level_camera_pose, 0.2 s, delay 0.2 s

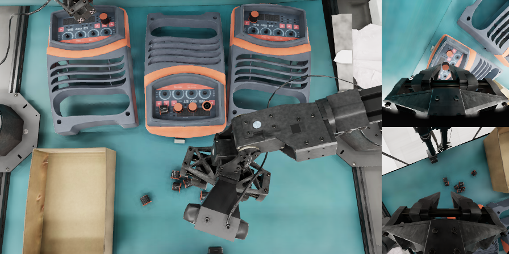R 57 536 -16, -10 93 -37, -95 2 31, 31. L -247 546 394, 9 99 7, 59 0 -81, 20. Camera 675, 1 98 20, 100 -1 0
R514634246490593463405502531031 L438637349509599507559500419020

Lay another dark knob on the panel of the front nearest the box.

R512640237493592461401500516031 L438637349510599507559500419007
